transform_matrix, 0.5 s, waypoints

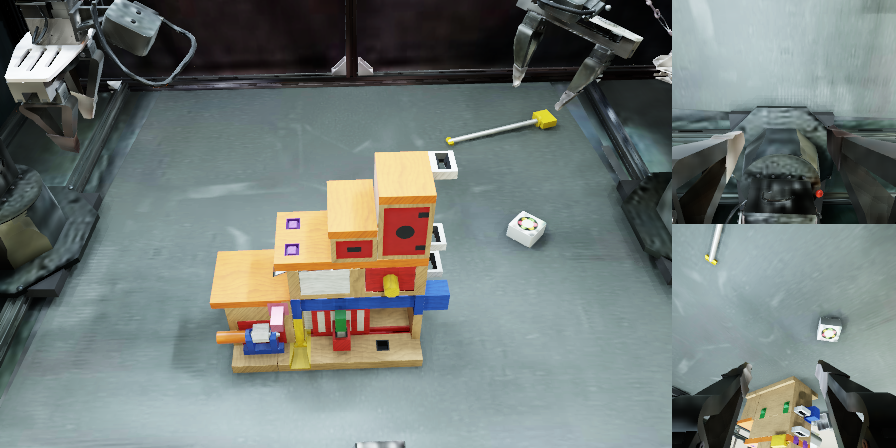R 113 -242 171, -21 38 -90, -66 -73 -16, 55. L -5 317 209, 0 0 -100, -100 0 0, 59. Camera -562 8 586, 72 3 -70, 1 -100 -3
right matrix: 0.723 -0.660 -0.205 0.113 -0.563 -0.735 0.379 -0.242 -0.400 -0.158 -0.903 0.171; gripper: 0.055
left matrix: 0.004 -1.000 -0.003 -0.005 -1.000 -0.004 -0.004 0.317 0.004 0.003 -1.000 0.209; gripper: 0.059

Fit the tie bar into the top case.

right matrix: 0.291 -0.933 -0.211 0.266 -0.713 -0.358 0.603 -0.357 -0.638 -0.025 -0.769 0.080; gripper: 0.054
left matrix: 0.004 -1.000 -0.004 -0.004 -1.000 -0.004 -0.002 0.317 0.002 0.004 -1.000 0.209
